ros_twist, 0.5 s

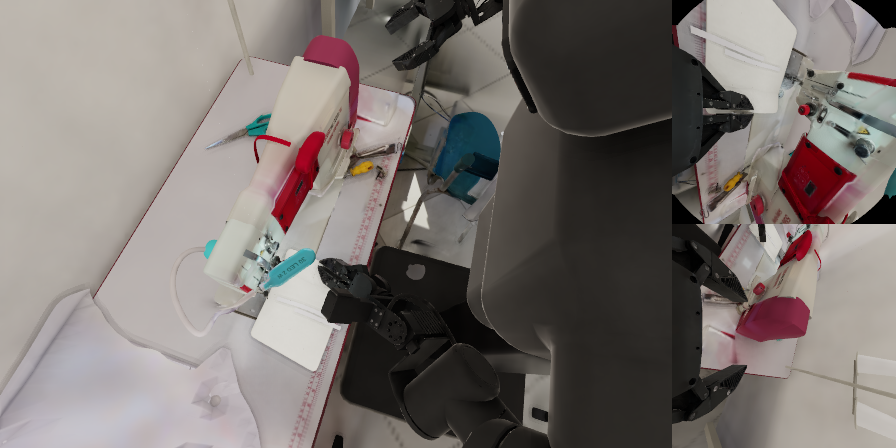R 260 -438 203, 74 32 -59, 38 -93 -3, 108. L 239 17 41, 74 -36 -57, -7 -88 47, 9. Camera 161 183 703, 12 -37 -92, -95 -32 0

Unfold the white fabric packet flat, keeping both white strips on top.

right_twist: {linear: {x: 0.000, y: 0.000, z: 0.000}, angular: {x: 0.00, y: 0.00, z: 0.00}}
right_gripper: {position: 0.108}
left_twist: {linear: {x: 0.000, y: 0.000, z: 0.000}, angular: {x: 0.00, y: 0.01, z: 0.01}}
left_gripper: {position: 0.030}
